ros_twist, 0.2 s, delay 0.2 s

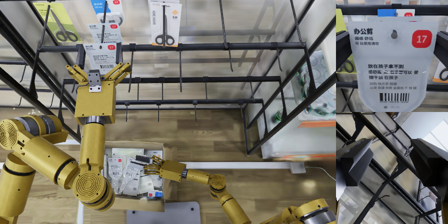R 326 99 600, 31 93 -20, -61 36 71, 44. L 508 112 1246, 98 1 -18, 0 -100 -1, 83. Camera 68 -50 1909, 35 -1 -94, -5 -100 -1

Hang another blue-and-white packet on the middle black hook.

right_twist: {linear: {x: 0.000, y: 0.000, z: 0.000}, angular: {x: 0.00, y: 0.00, z: 0.00}}
right_gripper: {position: 0.045}
left_twist: {linear: {x: 0.011, y: -0.001, z: -0.004}, angular: {x: 0.00, y: 0.00, z: 0.00}}
left_gripper: {position: 0.070}
